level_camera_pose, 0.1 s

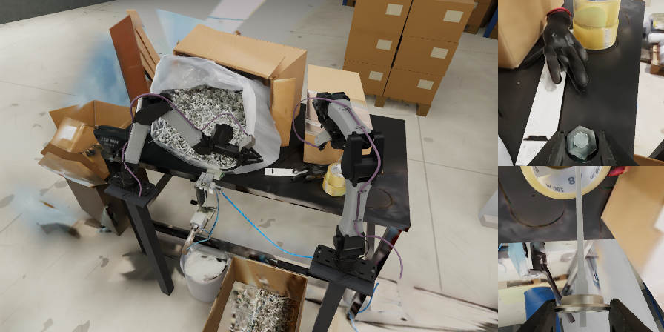R 365 717 915, 58 79 20, 1 -25 97, 30. L 38 846 984, 94 33 -3, -3 -1 -100, 20. Camera 977, 0 67 74, 100 0 0
R591679479558579520501475597030 L510711496594533497497499400020

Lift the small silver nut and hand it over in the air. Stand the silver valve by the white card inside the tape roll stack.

R593678478562576518499477597023 L512709495596529493493500400009
